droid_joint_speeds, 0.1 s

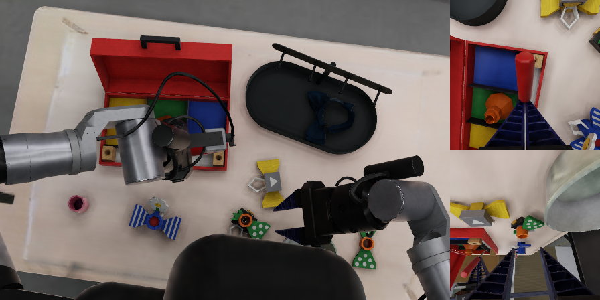R joints -12 -34 26 -90 -75 72 -1, 218 -89 89, -14 60 -79, -97 -23 -1, 41. L joints -52 48 -79 -96 49 49 93, 333 114 76, 16 -24 -96, -96 -26 -9, 4. Camera 137 10 1222, 18 2 -98, 14 -99 0

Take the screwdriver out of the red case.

[0.00, 0.00, 0.00, 0.00, 0.00, 0.00, 0.00, 0.59, 0.42, 0.28, 0.17, -0.11, -0.18, -0.88, 0.01, 1.00]
